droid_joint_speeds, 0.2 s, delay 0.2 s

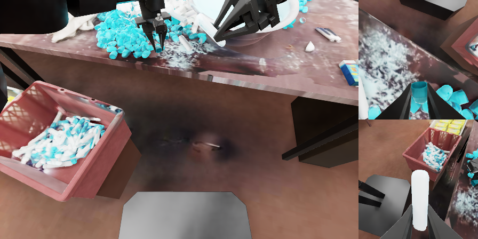R joints -85 38 86 -83 -96 57 47, 531 -52 191, -23 76 -61, 97 22 -9, 19. L joints 88 -5 -114 39 -51 -48 79, 695 97 38, -23 -10 -97, -33 94 -2, 21. Torso joints 140. Base. Camera 220 24 384, 49 0 -87, 0 -100 0

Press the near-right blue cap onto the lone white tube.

[0.18, 0.00, -0.11, 0.00, 0.00, -0.09, -0.25, 1.00, 0.01, -0.24, 0.15, 0.29, 0.66, -0.42, -0.07, 1.00, 0.000, 0.000, 0.000, 0.00]
